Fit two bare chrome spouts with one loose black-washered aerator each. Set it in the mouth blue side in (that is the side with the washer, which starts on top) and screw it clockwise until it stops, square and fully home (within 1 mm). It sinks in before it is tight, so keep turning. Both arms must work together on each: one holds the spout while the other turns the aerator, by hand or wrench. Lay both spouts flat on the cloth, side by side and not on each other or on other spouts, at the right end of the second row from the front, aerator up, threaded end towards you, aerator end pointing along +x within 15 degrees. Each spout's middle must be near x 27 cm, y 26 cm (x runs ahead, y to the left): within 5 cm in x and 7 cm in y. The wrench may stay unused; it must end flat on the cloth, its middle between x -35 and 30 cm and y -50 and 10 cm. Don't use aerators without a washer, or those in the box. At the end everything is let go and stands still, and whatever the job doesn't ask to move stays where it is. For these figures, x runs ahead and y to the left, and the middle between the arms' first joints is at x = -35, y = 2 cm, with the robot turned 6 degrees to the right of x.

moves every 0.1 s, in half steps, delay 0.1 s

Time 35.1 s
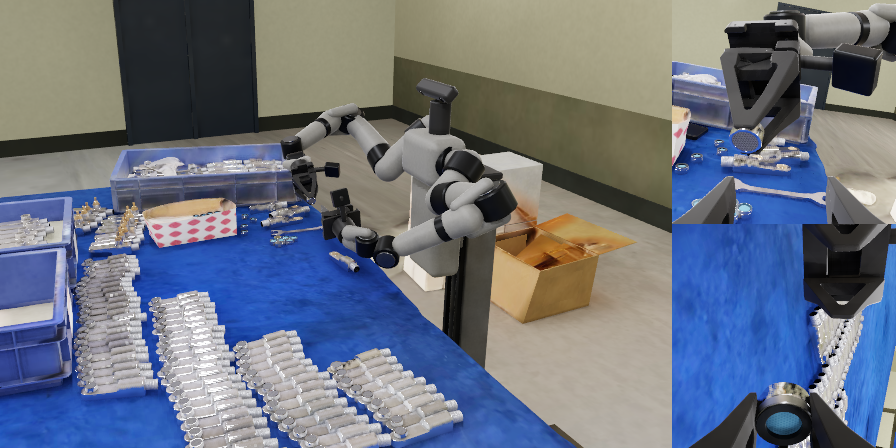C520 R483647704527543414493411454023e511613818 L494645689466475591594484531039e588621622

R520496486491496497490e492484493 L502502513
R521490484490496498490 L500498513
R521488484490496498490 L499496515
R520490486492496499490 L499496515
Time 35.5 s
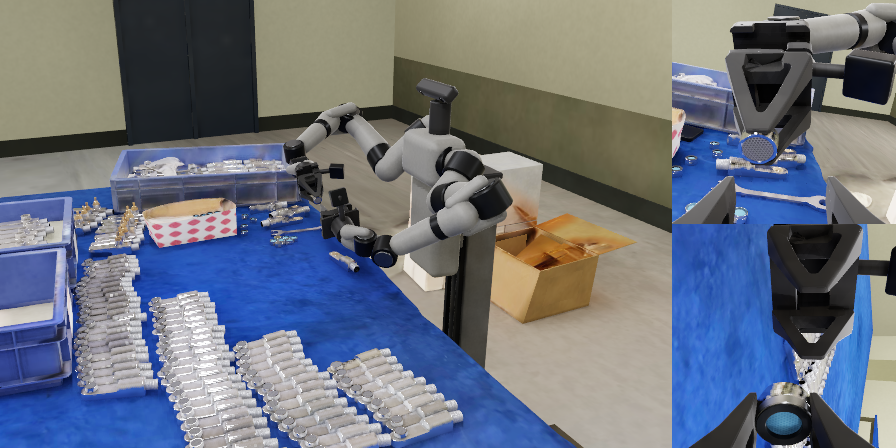C520 R487646701530535411493408462023e510612816 L493645691466475591594484530039e585619622

R517494489492496499490 L500496513503502499500e483486500
R516498491492496497490e495486492 L500498511e483486500
R516498491494498498490e493484491 L502500513
R516496491496498499490 L502498511
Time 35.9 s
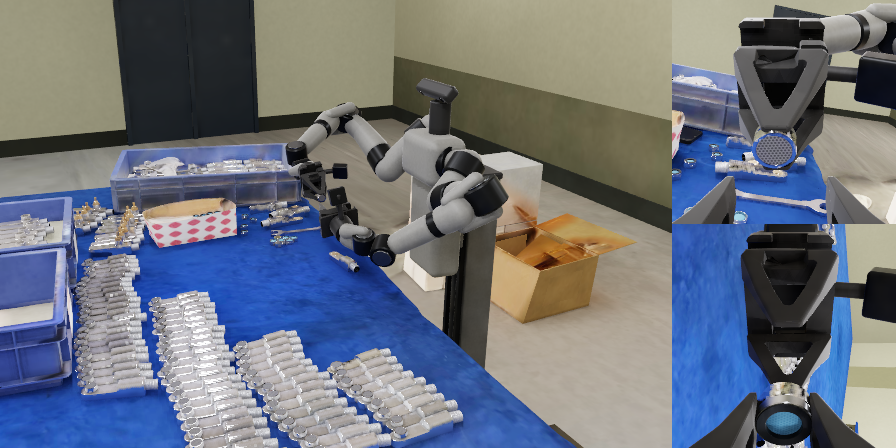C520 R490644699532529410493406468023e509612815 L493645692466475591594483530039e583618622

R512492491494498500490 L502498511
R506496496 L501498509
R505502498 L502498507
R504502499 L502496507
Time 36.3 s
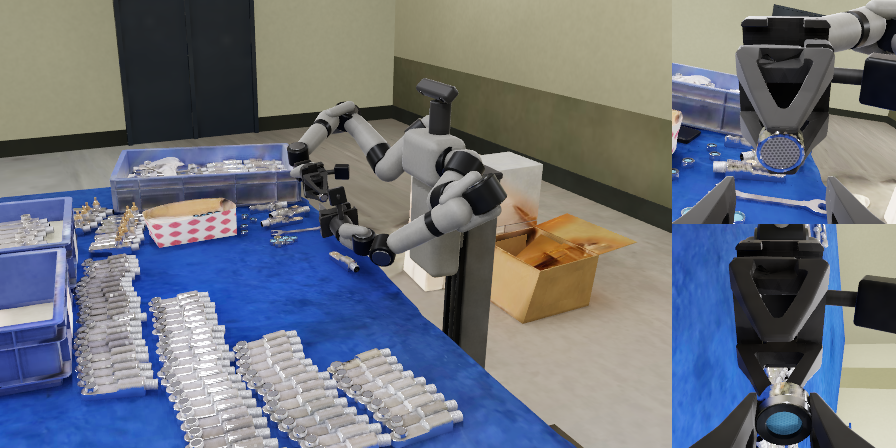C520 R491643698532526409493405470023e508610814 L493645693467475591594483530039e582617622

R504502499 L502496507
R504502499 L502496507
R504502499 L502498505
R504500499
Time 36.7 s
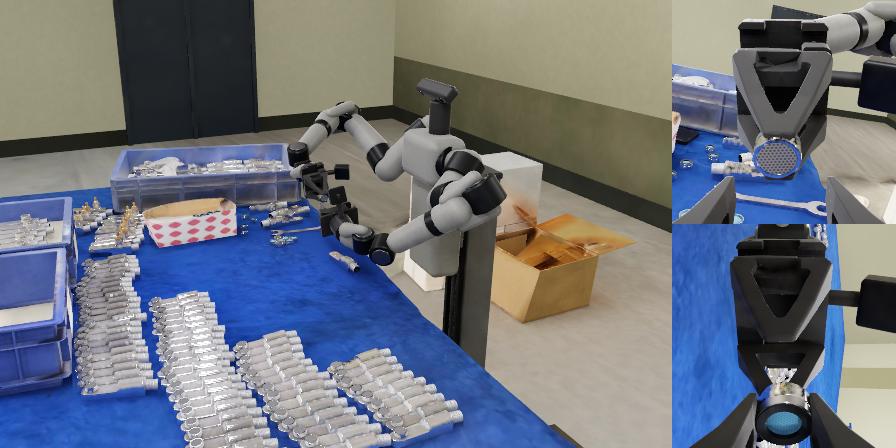C520 R491643698532526409492405470023e508611814 L493645694467474591594483530039e582617622

hold
hold
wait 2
L498496506
L494492511
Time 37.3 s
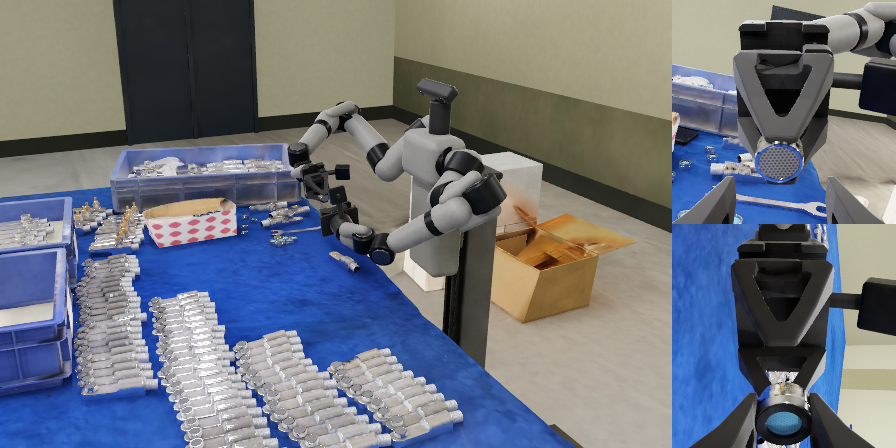C520 R492643698533526409492405470023e508611814 L493644694467474591594483530039e582617622

L493492512
L495496513
L495498513
L496500511
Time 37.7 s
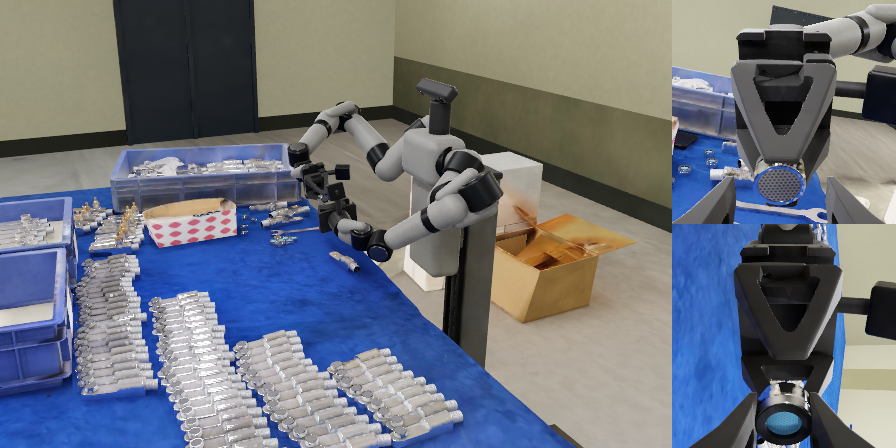C520 R492643698533526409492405470023e508611814 L492643696467474591594483530039e580615623

L497500508
L498500506
L498498506
L499500504e487490502
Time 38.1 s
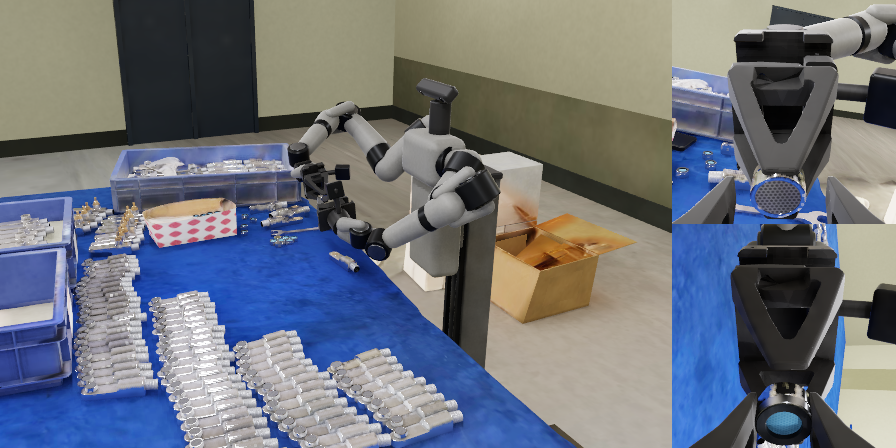C520 R492643698533526409492405470023e508611814 L491642698467474591594483529039e578615623

L499502502500502500472e489490502
L498504499501502498472
L499502497500500500483
L501502498500500500489
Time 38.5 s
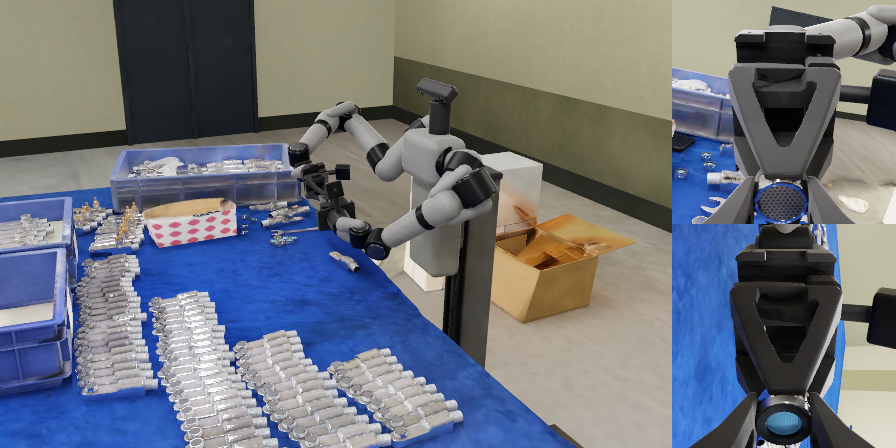C520 R492643698533526409492405470023e508610814 L491643699467474591594483529022e577614623

L499500497500500500489
L499500497500500500489
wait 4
R500500500502500501520
R498500499500500500520
R498502499500500500516
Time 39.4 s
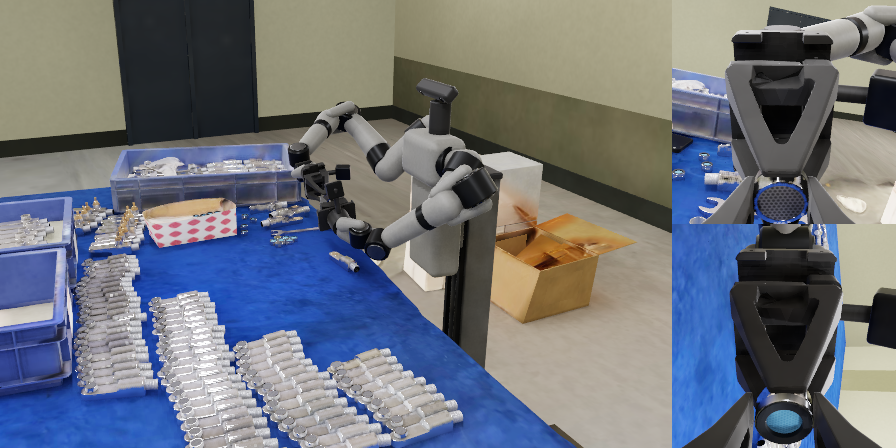C520 R492644698533526409493405470033e508610814 L492642699468474591594483528022e577614623

hold
hold
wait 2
R492498523504498501500 L503506492497502501490
R484496543505496504500 L506510483495504502490
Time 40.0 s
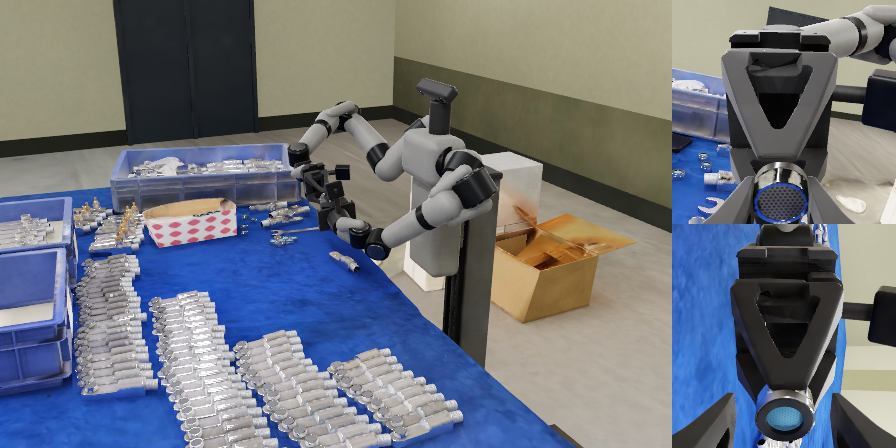C520 R492644698533527410493405469042e508610815 L492643699468474591594483528022e577614623

R478506556512492513500 L507514488484512509490
R478518554520488520500 L503516497477516515490
R479528552527484525500 L502522507473522516490
R479530552529484525500 L504522512472524518490
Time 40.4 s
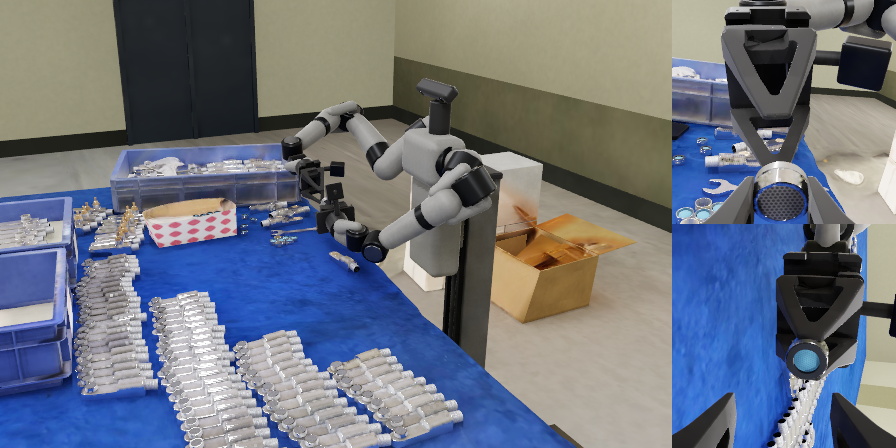C520 R488646708536539415504409460042e510611817 L492646697476482595597492523022e576612623

R479534552529484525500 L504524512470524517490
R482536551529482525500 L504524512470524517490
R479536552531482526500 L504522512472524520490
R479536552532482524500 L502520511472524520490
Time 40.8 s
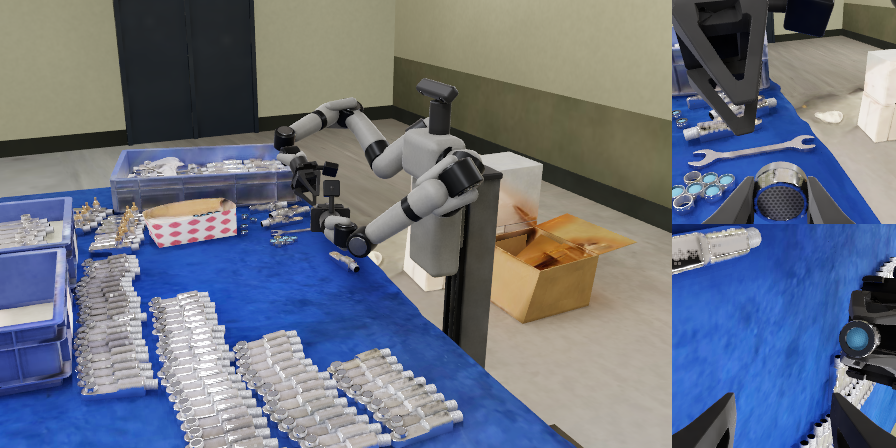C520 R484652718537560429524420445042e510608816 L493650699493500600600506507022e568608626

R479536552532482524500 L504524512472524518490e454468522
R479536552531482526500 L505524510472526518490e453464524
R481534553531482526500 L505522510470526519490
R479532552529482525500 L501522509470524519490
